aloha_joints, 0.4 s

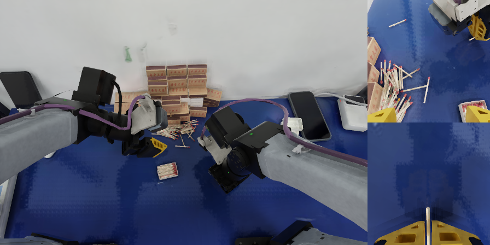R joints 30 79 36 -42 0 -4, 179 -128 19, 6 4 -100, 55 -84 0, 1. L joints -14 88 45 -23 51 60, 261 32 98, 5 -81 -58, -100 -7 1, 48. Camera 30 -2 604, 46 -4 -89, -4 -100 2
[-0.247, 1.541, 0.783, -0.408, 0.886, 1.054, 0.52, 0.515, 1.385, 0.622, -0.737, -0.005, -0.068, 0.01]

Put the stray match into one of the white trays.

[-0.247, 1.541, 0.783, -0.408, 0.886, 1.054, 0.51, 0.231, 1.358, 0.729, -0.869, -0.030, -0.486, 0.00]
